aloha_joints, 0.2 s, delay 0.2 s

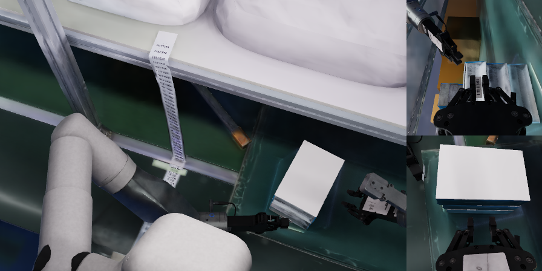R joints 85 79 -97 -96 46 1 58, 411 -241 153, 19 71 -67, 98 -12 15, 23. L joints -74 27 135 -108 13 24 46, 313 -115 105, 39 -92 -1, -4 0 -100, 10. Camera -62 -63 1279, 40 16 -90, 38 -93 0
[-1.296, 0.467, 2.362, -1.888, 0.223, 0.412, 0.800, 0.14, 1.477, 1.380, -1.693, -1.674, 0.798, 0.016, 1.010, 0.33]

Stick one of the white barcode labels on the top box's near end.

[-1.304, 0.445, 2.368, -1.870, 0.244, 0.413, 0.804, 0.00, 1.477, 1.380, -1.693, -1.674, 0.798, 0.016, 1.010, 0.34]
